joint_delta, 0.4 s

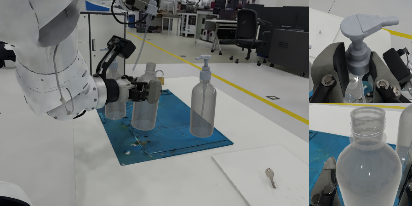R joints -13 -53 -36 -101 16 40 -63, 431 -73 143, 92 37 -10, 36 -93 -9, 70. L joints 11 -51 -13 -85 8 -42 -9, 449 -32 334, 5 -99 -14, -95 -9 29, 29. Camera 234 -711 355, 29 89 -36, 95 -31 0

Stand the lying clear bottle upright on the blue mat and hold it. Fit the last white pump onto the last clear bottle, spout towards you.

R435429515619481511437459 L426412507596689347612471
